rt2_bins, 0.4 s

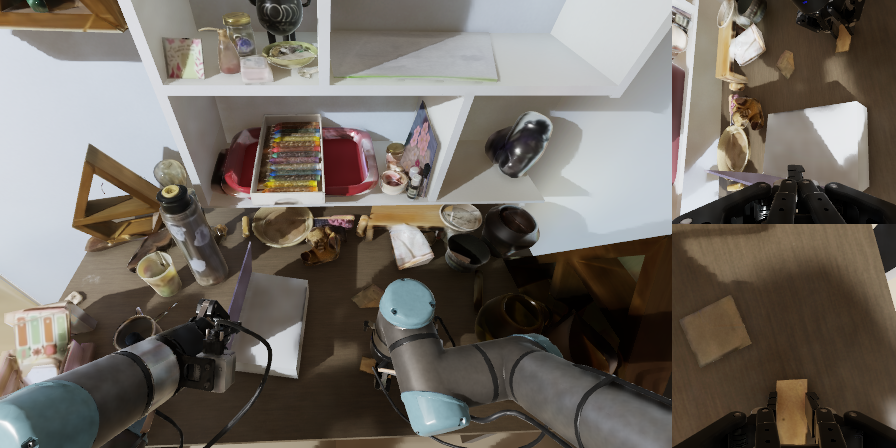R 287 -133 13, 0 0 -100, -96 29 0, 30. L 306 148 208, 61 -26 -75, -76 8 -64, 0. Camera 77 -8 742, 65 -5 -76, -5 -100 2

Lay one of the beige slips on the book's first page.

0 128 128 129 128 128 128 178 128 128 128 128 128 128 255
